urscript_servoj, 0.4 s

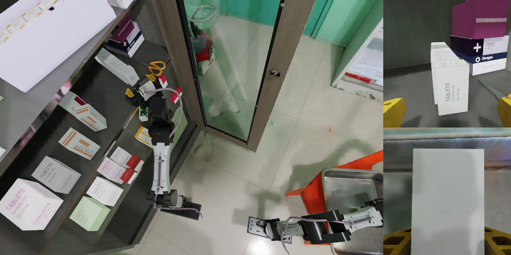R joints -66 105 80 -38 8 14, 162 -642 104, 7 -46 -89, -99 -15 0, 45. L joints 9 90 108 -11 -43 6, 403 409 537, 60 79 10, 80 -60 -2, 81. Camera -14 -2 1273, 34 20 -92, 23 -97 -13
servoj([-1.1483, 1.8336, 1.3930, -0.6671, 0.1330, 0.2402]) # right
rq_move(133) # right
servoj([0.1591, 1.5656, 1.8866, -0.1951, -0.7525, 0.1010]) # left
rq_move(34) # left

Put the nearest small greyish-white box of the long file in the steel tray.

servoj([-1.1537, 1.8907, 1.2333, -0.4452, 0.0864, 0.2245]) # right
rq_move(255) # right
servoj([0.1889, 1.7921, 2.1686, -0.3124, -0.8408, 0.0537]) # left
rq_move(50) # left
